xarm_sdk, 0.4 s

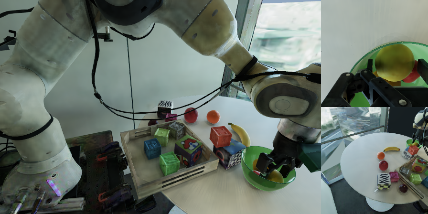R 647 -277 58, 0 0 -100, -98 18 0, 70. Camera 188 -454 480, 33 82 -48, 93 -36 2
arm.set_servo_cartesian([646.6, -277.1, 57.9, 179.8, -0.3, -100.6])
arm.set_gripper_position(678)

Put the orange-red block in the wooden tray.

arm.set_servo_cartesian([644.0, -272.4, 92.5, 179.8, -0.3, -100.6])
arm.set_gripper_position(758)
